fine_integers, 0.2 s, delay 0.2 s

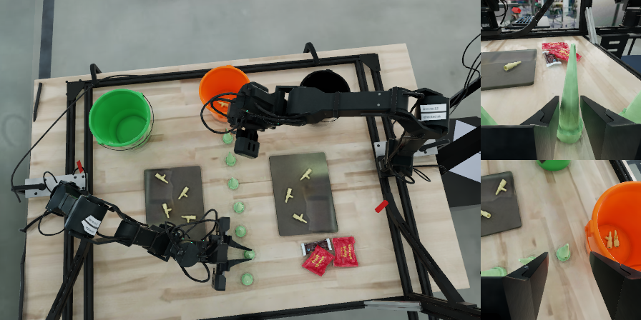R 135 -23 154, 20 56 -80, 96 -28 4, 39. L -200 -13 44, -17 -95 -26, -98 17 0, 19. Camera -194 -6 1035, 25 -2 -97, -11 -99 -1
13528,-2297,15447,-21452,-16281,-7520,3948,-20003,-1304,4417,12530,-14929,9574,1934

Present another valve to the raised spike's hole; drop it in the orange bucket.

11489,-2492,14629,-20747,-16376,-7953,3958,-19886,-815,4433,12454,-14987,9504,4034
